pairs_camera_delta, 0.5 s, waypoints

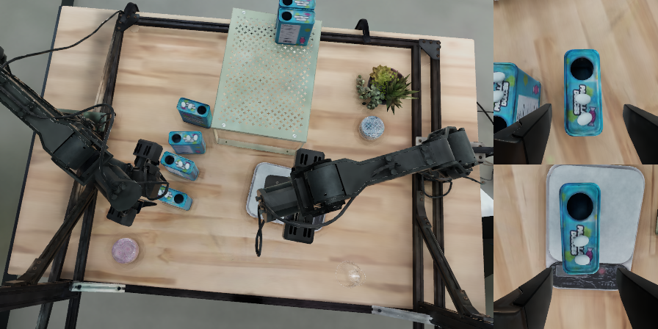R 111 75 840, -8 17 98, 18 -97 18, 45. L -209 62 883, 46 33 82, -33 93 -18, 53. Camera 1010, 1 -21 -98

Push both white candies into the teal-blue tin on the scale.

R: position x=+4 y=+2 z=+5 rotation rx=+0.1 ry=-1.2 rz=+0.0 grip=-42 | L: position x=+0 y=+0 z=+0 rotation rx=+0.0 ry=+0.0 rz=-0.1 grip=+1
